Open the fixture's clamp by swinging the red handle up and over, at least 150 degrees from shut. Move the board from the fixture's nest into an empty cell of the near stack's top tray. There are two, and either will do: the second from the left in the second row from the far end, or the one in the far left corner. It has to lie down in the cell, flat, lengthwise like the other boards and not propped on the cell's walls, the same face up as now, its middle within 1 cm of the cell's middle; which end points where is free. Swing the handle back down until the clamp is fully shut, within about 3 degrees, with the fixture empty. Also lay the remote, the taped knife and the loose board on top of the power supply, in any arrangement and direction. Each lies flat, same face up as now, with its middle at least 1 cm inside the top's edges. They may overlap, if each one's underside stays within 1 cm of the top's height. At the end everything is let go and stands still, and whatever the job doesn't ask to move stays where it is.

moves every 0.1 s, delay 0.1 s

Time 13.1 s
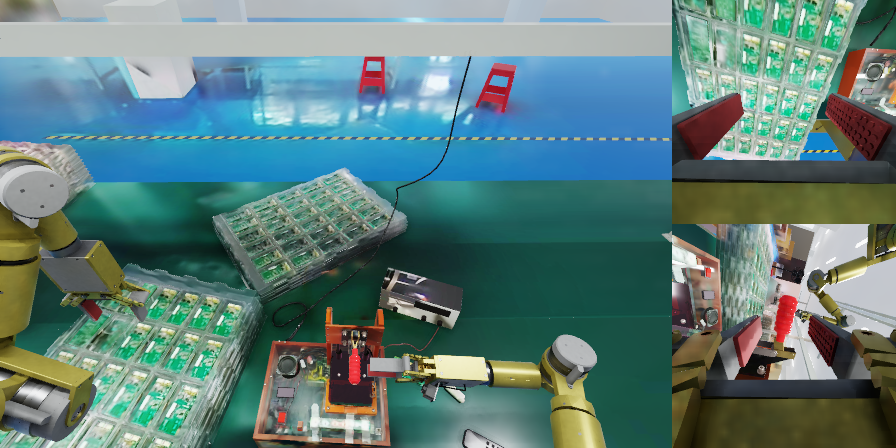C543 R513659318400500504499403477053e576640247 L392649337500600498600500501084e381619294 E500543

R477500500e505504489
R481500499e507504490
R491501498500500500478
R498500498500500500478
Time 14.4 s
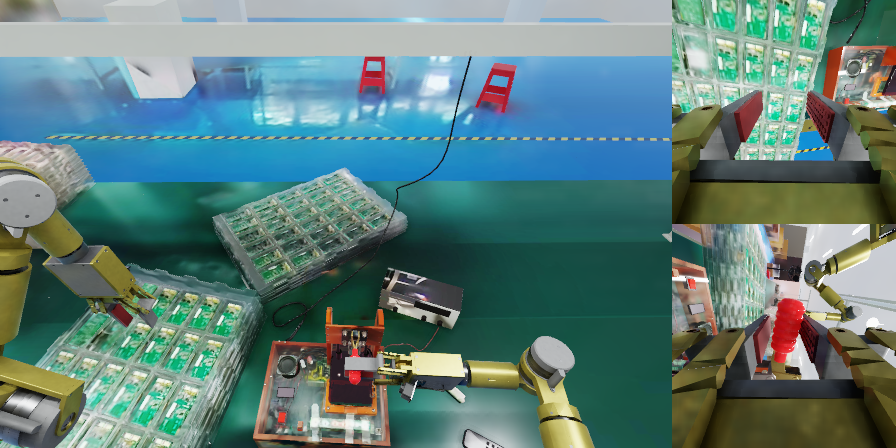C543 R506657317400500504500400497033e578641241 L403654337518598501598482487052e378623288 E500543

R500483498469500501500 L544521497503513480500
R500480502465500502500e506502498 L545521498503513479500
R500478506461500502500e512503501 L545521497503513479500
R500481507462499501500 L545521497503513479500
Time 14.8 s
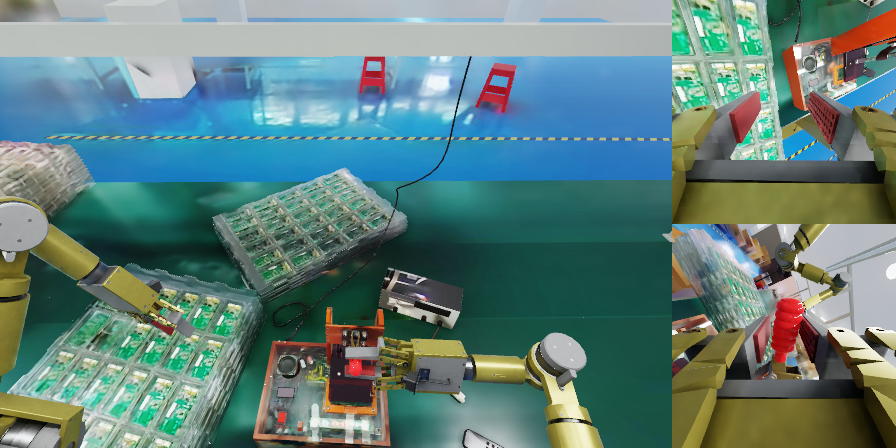C543 R505648317400500504502414551033e580642241 L423662336548588499582455465053e379630279 E500543

R500481511462500502500 L544522496503513480500
R501482515461500502500e510501512 L544522496505513482500
R501484518461500502500e517503514 L544522496508514483500
R501490519462500501500 L542522494510514485500
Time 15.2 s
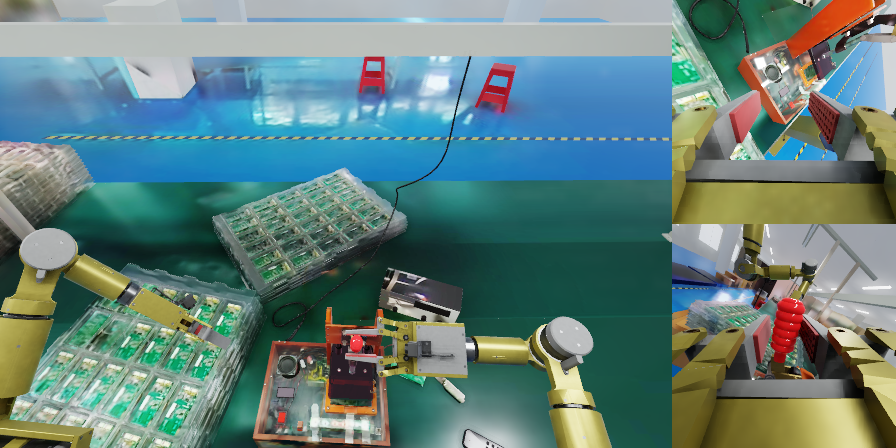C542 R505641323400500503503460592033e582642246 L443672335570571493556439444053e384635271 E500543

R501492521461500501500 L540522493512512487500
R501494522461500502500e515499520 L539522492515513490500
R501497524462500502500e521500520 L539522492518513491500
R502504521462500501500 L538522491520512491500
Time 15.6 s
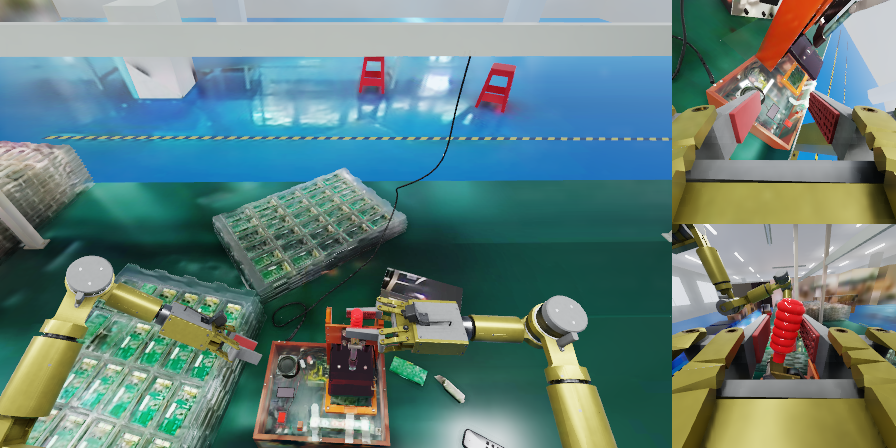C542 R506638332400499503503522598034e587641254 L460681333580560494532449421053e389639264 E500543

R502506522461500501500 L538522490521512492500
R501507520464500501500e518497519 L538522490521513493500
R501509517468500501500e522498516 L538522491521512493500
R502511511475500501500 L537521491521511493500
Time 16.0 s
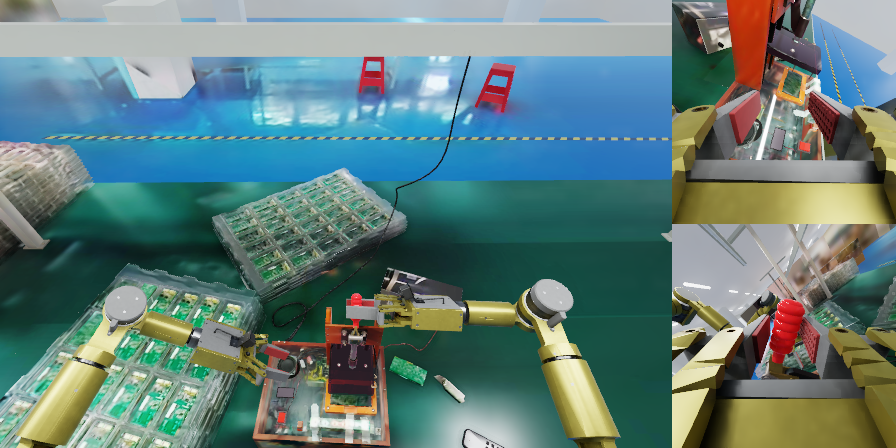C542 R506641341400500504502571570034e592640262 L477691330585552497511477403053e394642258 E500543

R501508510480500501500 L536521491520511493500
R500506507486500500500e513498508 L526515493514509495500
R500504504492500500500e515500504 L516509495508506497500
R501503501496500500500 L508504498504502498500
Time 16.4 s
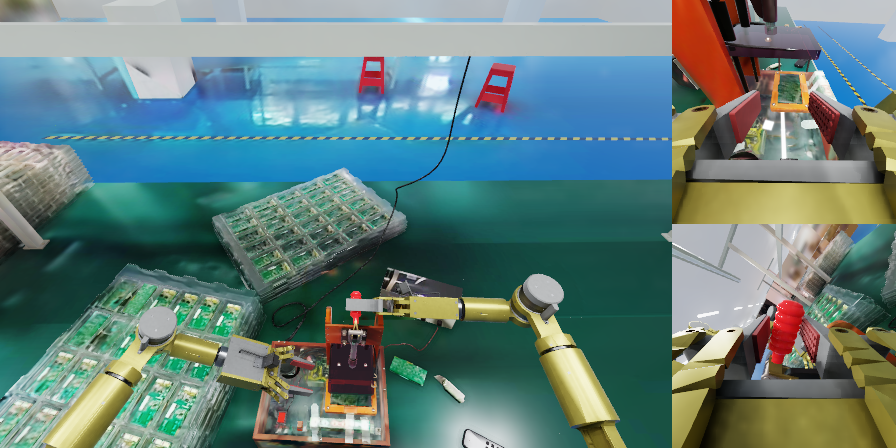C542 R506644343400500503501585552034e596639265 L488698326589546496496499400053e397643256 E500543

L502501499
hold
hold
hold
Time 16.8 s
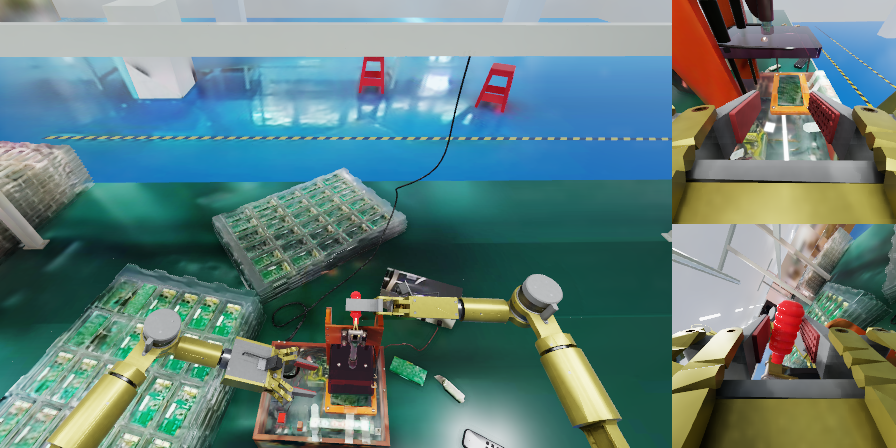C542 R506644343400499504501586551034e597639265 L489698326589545497496500400053e399643257 E500543

L506502499500500500495
L512505498500500500495
L522509495500500500495
L530513494
L532513493e506500502
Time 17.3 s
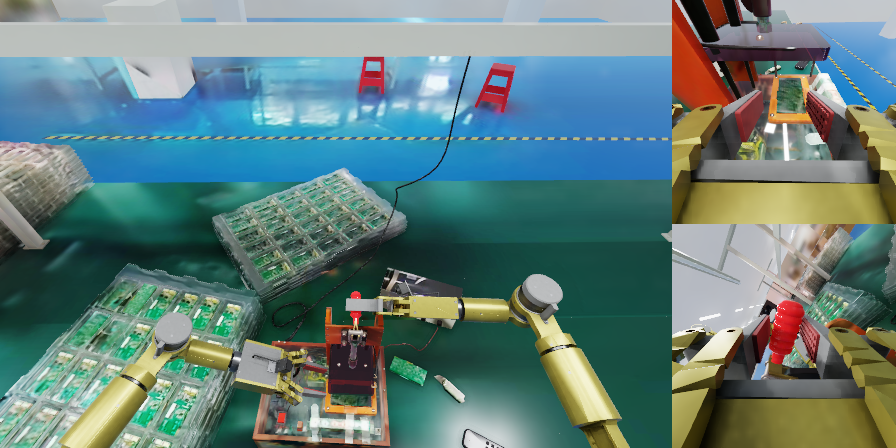C542 R506644343400499504501586551034e597639265 L498701325589545497497501400048e402643257 E500543

L530512494e503500503
L516511495
L505509497
L498508499
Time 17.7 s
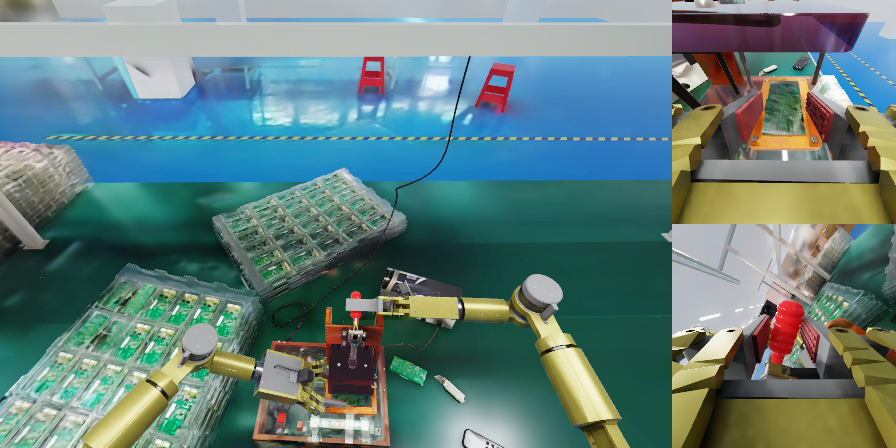C542 R506644343400499504501586551034e597639265 L506707322589545497496500400048e404643258 E500543

L494507500e486500503
L495503501e485500503
L496501500
L498500500500499500488
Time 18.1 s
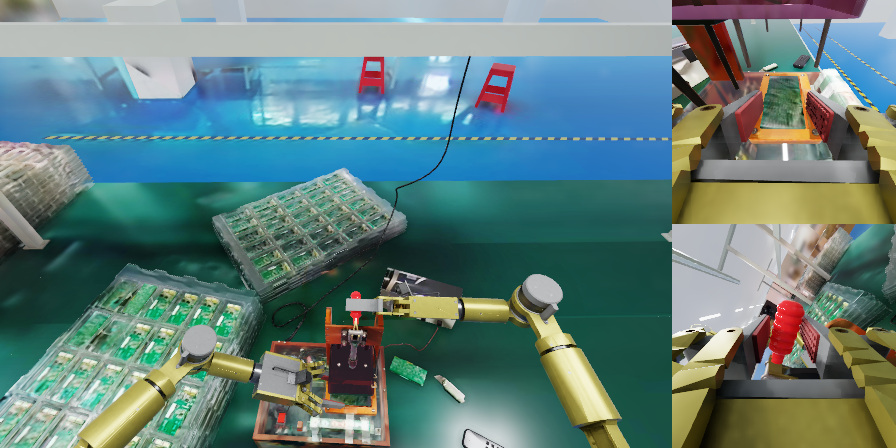C542 R506644343400499504501586551034e597639265 L505707323590544497496501400048e401642259 E500543

L498500500500499500488
L499501499500500500492e493500502
Le494499503
L499495500
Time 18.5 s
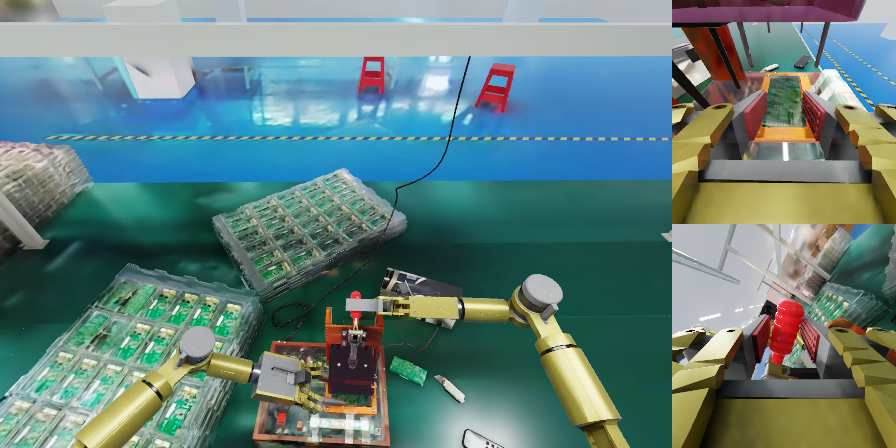C542 R506644343400499504501586551034e597639265 L504707323590544498497501400039e399643259 E500543

L499490500
L494491500500500501507
L489492500
L482498501
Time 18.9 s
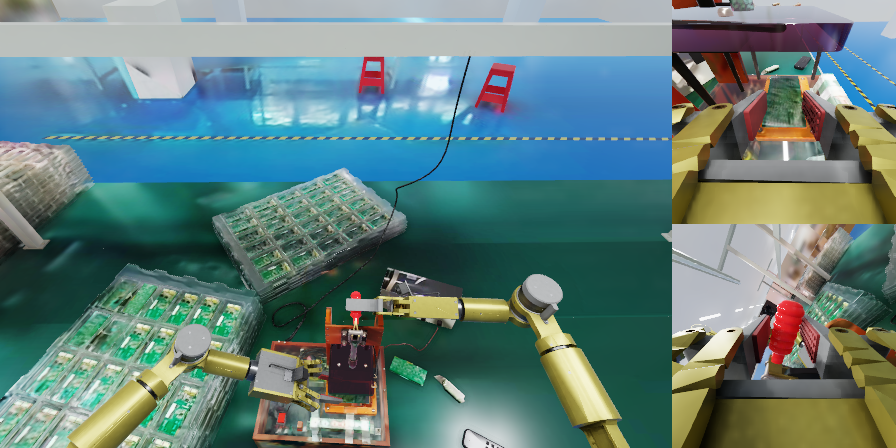C542 R506644343400499504501586551034e597639265 L502704323589545498497501400039e397643258 E500543

L478503501
L481506501
L486507501
L493503501499500500523
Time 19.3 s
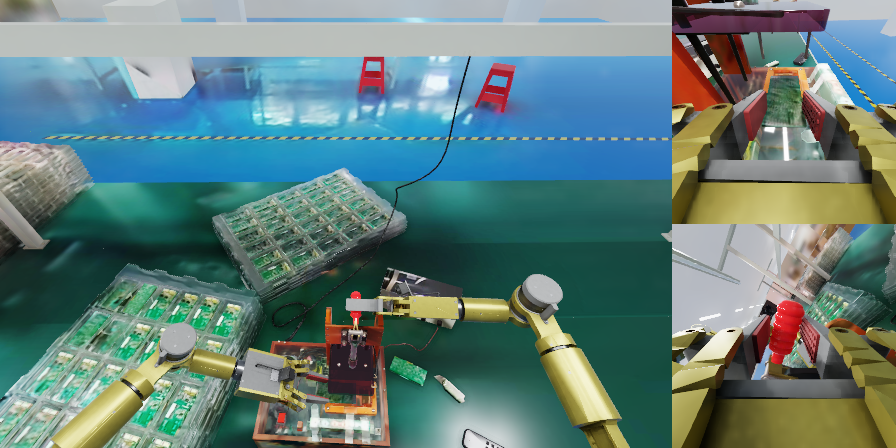C542 R506644343400499504501586551034e597639265 L494706323589546498497501400039e393643257 E500543

L498500501500500500523
L500500500500500500518
L500501499500500500505
hold
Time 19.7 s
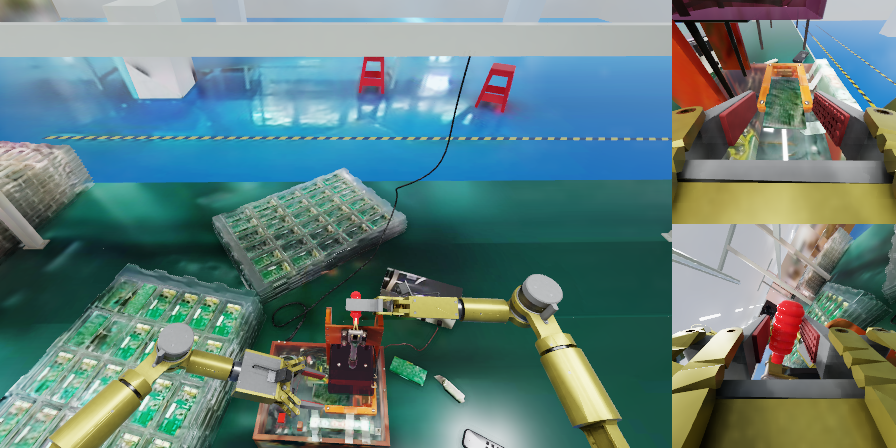C542 R506644343400499504501586551034e597639265 L494706323589546497497500400061e393642258 E500543

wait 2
L500504500
L500509500
L500506500
hold
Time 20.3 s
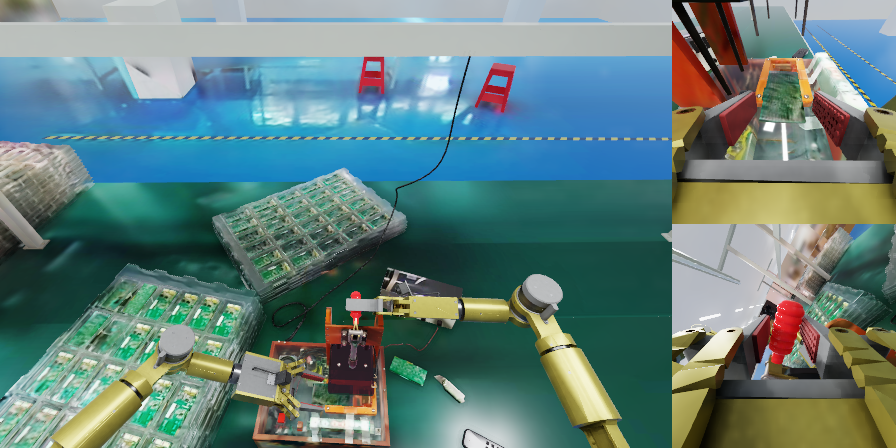C542 R506644343400499504501586551034e597639265 L493709323589546497496500400061e393642258 E500543

hold
hold
L500500500500500500479
L500500501500500500479
